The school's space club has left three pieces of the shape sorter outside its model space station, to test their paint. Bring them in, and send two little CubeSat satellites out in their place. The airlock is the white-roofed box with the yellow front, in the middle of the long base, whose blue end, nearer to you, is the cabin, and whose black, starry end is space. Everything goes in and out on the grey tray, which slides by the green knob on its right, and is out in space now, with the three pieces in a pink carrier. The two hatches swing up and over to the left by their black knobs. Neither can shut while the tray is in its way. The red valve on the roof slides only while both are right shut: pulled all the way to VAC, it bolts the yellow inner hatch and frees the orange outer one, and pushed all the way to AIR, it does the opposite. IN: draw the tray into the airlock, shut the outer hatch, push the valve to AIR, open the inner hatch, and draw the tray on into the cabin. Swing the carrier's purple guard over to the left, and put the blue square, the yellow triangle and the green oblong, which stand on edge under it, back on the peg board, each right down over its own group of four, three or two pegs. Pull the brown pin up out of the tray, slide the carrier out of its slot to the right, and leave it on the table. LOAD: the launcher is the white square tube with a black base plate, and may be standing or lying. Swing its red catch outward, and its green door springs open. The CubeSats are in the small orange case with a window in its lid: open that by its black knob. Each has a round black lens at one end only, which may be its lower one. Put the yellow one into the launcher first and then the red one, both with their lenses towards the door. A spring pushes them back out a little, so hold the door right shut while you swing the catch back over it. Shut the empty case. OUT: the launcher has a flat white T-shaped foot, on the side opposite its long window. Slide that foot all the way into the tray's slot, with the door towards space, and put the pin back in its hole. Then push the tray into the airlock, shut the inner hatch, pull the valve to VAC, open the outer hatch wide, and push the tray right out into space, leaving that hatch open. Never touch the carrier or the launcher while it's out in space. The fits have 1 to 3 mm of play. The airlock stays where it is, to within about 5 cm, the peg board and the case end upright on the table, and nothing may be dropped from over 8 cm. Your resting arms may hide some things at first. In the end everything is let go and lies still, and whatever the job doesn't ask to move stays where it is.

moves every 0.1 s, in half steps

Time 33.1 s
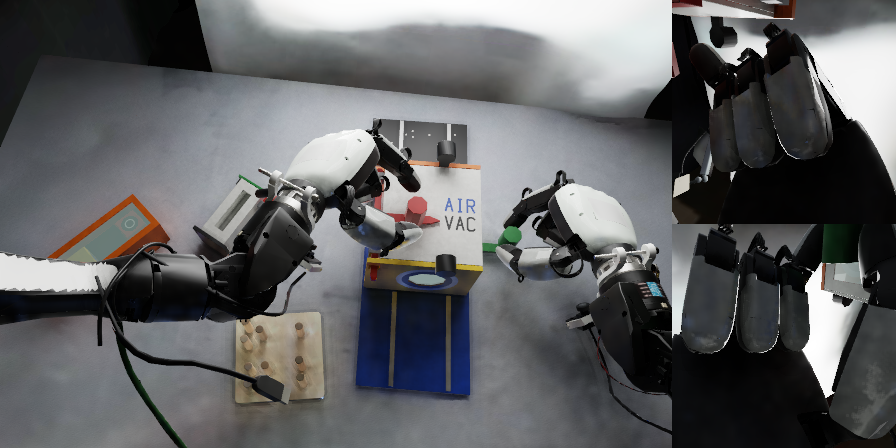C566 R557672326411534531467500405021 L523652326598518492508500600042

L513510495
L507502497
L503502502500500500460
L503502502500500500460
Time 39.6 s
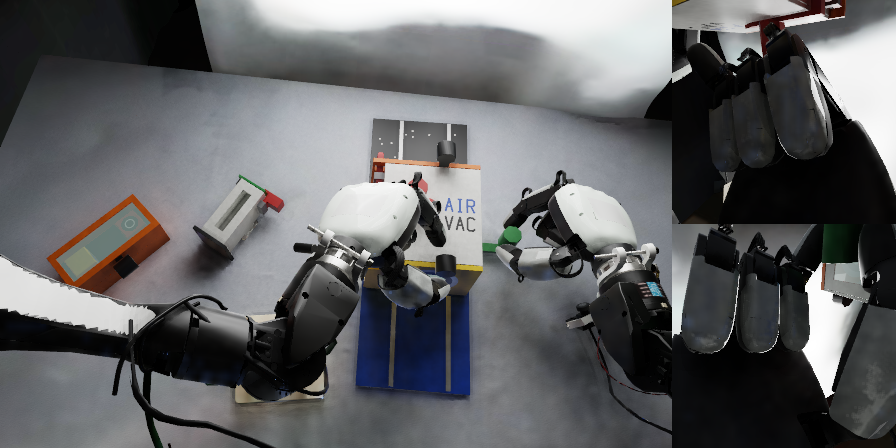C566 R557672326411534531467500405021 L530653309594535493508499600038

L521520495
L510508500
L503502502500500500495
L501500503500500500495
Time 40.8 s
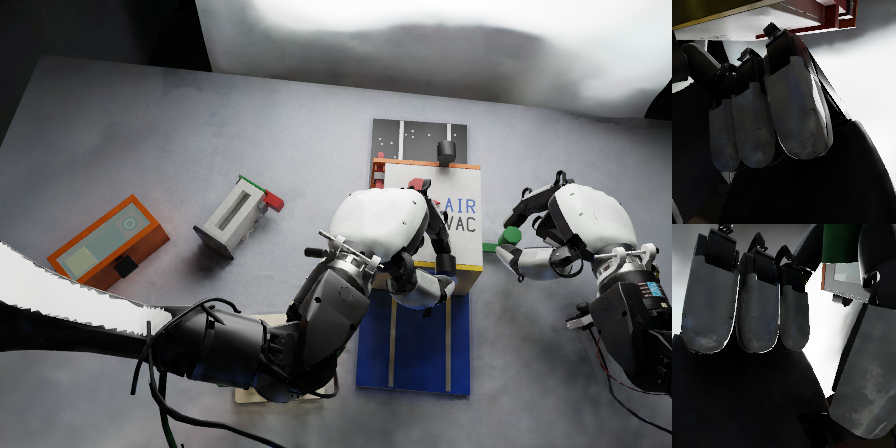C566 R557672326411534531467500405021 L532655309593535493508499600020

L500500500500500500492
L501500498500500500492
L501500498500500500493
L501500498500500500495
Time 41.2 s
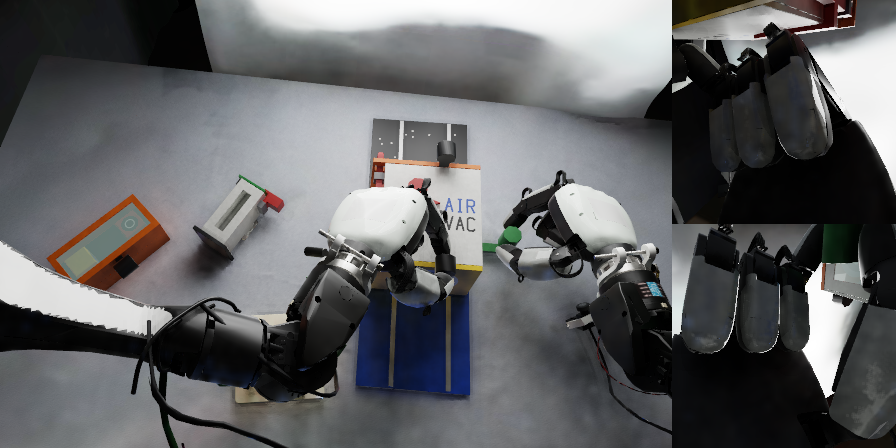C566 R557672326411534531467500405021 L532655310593535493508499600019

L501500498500500500495
L486488500498500499506
L468476500
L448470501
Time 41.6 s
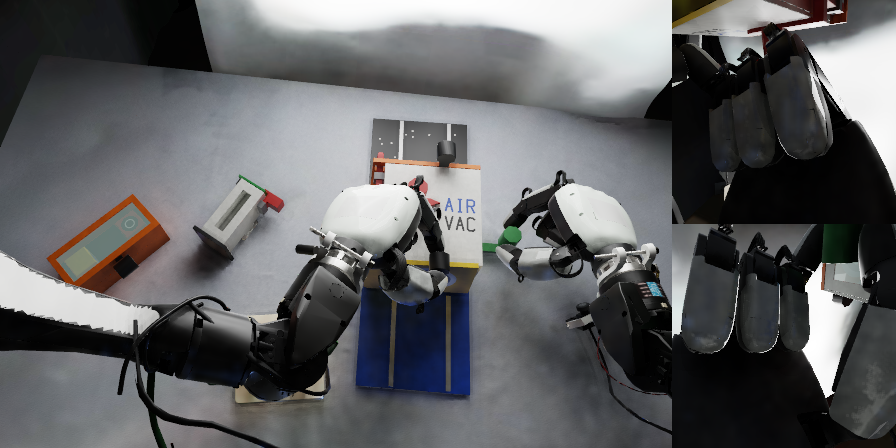C566 R557672326411534531467500405021 L529653310594534493508500600019

L437470503
L430476503
L427482503
L426488505
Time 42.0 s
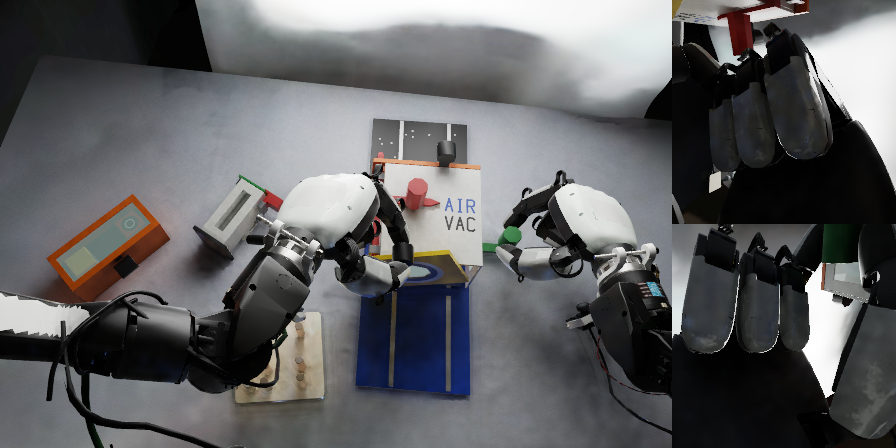C566 R557672326411534531467500405021 L518649310594533493508500600018

L423494505
L423502505
L422510507501502506500
L422518507503502507500
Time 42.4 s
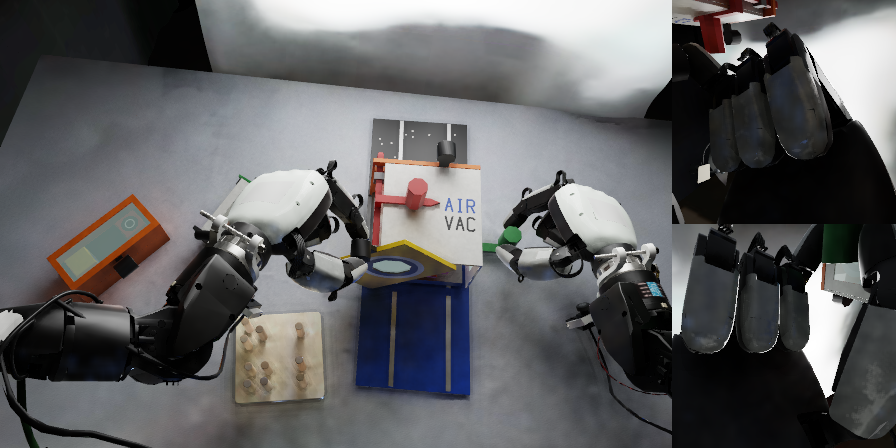C566 R557672326411534531467500405021 L508648311595531492508500600018

L420526510503500507500
L424534511502498508500
L430536510502498508500
L447532507502500508500
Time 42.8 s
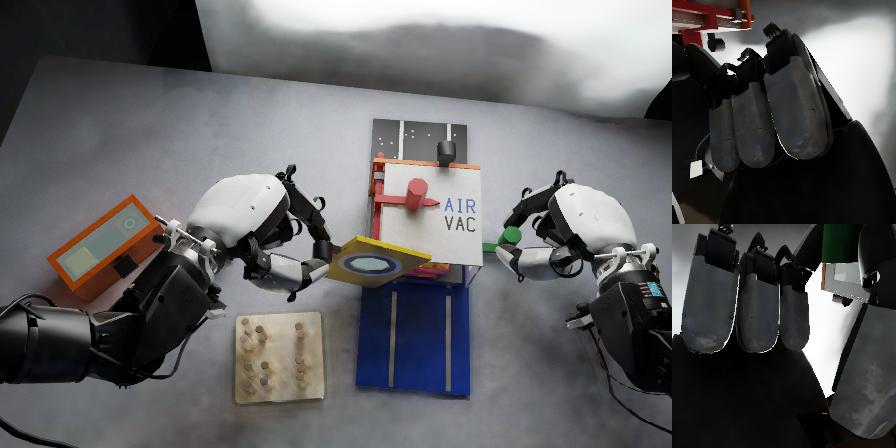C566 R557672326411534531467500405021 L497652312595530492508499600018

L455534505500500510500
L463532504500500510500
L466532503499500509500
L469530503500500507500
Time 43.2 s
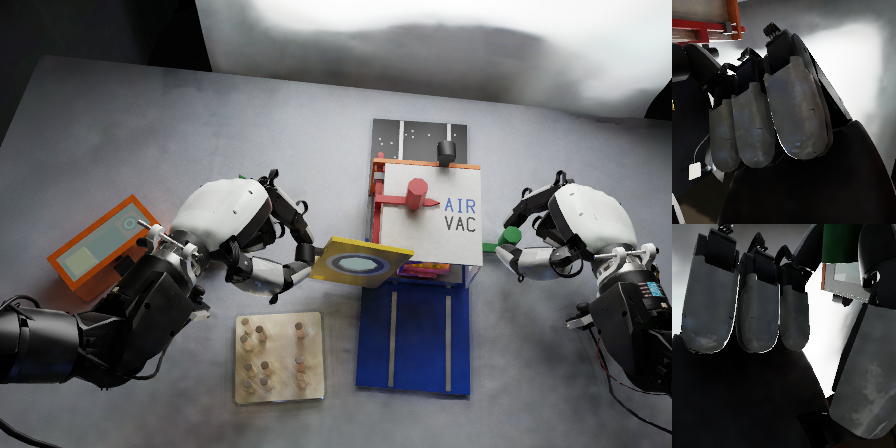C566 R557672326411534531467500405021 L492655312595531492508499600018

L473528503500500507500
L476526503500500507500
L479524502500500507500
L479524502498500506500
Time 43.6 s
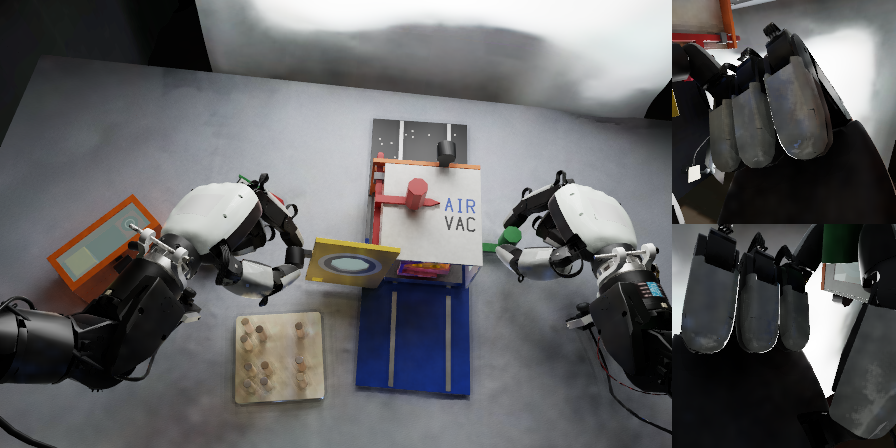C566 R557672326411534531467500405021 L489658313594532493508499600018

L483522503
L486518503
L492512502
L494508501
